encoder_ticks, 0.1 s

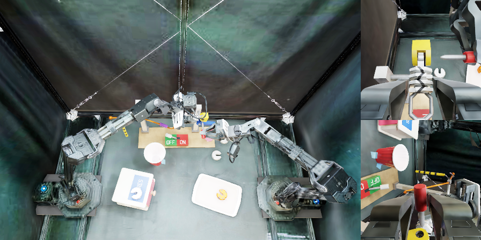R joints -51 -15 29 -110 -50 3, 203 -93 291, -3 91 -42, 0 42 91, 15. L joints 37 22 -26 149 -57 -136, 283 -57 280, 3 -75 -66, -100 -2 -2, 29. Camera -210 14 1242, 45 -1 -89, 1 -100 2
1468,1877,2374,798,1480,2080,15,2470,2293,1752,3744,1401,505,29

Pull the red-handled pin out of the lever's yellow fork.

1470,1872,2383,798,1488,2080,0,2469,2287,1760,3749,1403,504,16
